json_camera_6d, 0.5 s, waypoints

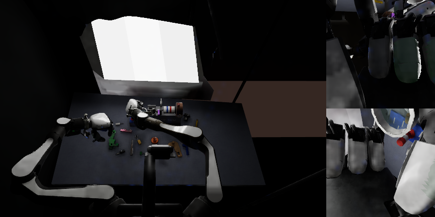R -131 29 1245, 17 42 89, 63 65 -43, 53, tips 29 112 71, 31 34 77, 19 75 5, 35 73 -7, 50 72 -24. L -300 154 1060, 50 81 31, 69 -59 42, 22, tips 39 -102 66, 38 -54 68, 19 -76 8, 34 -73 -5, 46 -74 -24. Camera 1137, 2 -57 -82
{"right": {"position": [-0.131, 0.029, 1.245], "rotation": [0.761, -0.630, 0.154, 0.626, 0.652, -0.428], "gripper": 0.053, "thumb": [0.029, 0.112, 0.071], "index": [0.031, 0.034, 0.077], "middle": [0.019, 0.075, 0.005], "ring": [0.035, 0.073, -0.007], "little": [0.050, 0.072, -0.024]}, "left": {"position": [-0.300, 0.154, 1.060], "rotation": [-0.518, -0.007, 0.855, 0.694, -0.588, 0.416], "gripper": 0.022, "thumb": [0.039, -0.102, 0.066], "index": [0.038, -0.054, 0.068], "middle": [0.019, -0.076, 0.008], "ring": [0.034, -0.073, -0.005], "little": [0.046, -0.074, -0.024]}}

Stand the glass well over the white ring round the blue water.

{"right": {"position": [-0.132, 0.028, 1.244], "rotation": [0.864, -0.500, 0.058, 0.460, 0.737, -0.496], "gripper": 0.038, "thumb": [0.029, 0.112, 0.071], "index": [0.031, 0.034, 0.077], "middle": [0.019, 0.075, 0.005], "ring": [0.035, 0.073, -0.007], "little": [0.050, 0.072, -0.024]}, "left": {"position": [-0.300, 0.154, 1.060], "rotation": [-0.519, -0.009, 0.855, 0.694, -0.587, 0.416], "gripper": 0.028, "thumb": [0.039, -0.101, 0.066], "index": [0.038, -0.054, 0.068], "middle": [0.019, -0.076, 0.008], "ring": [0.034, -0.073, -0.005], "little": [0.046, -0.074, -0.024]}}
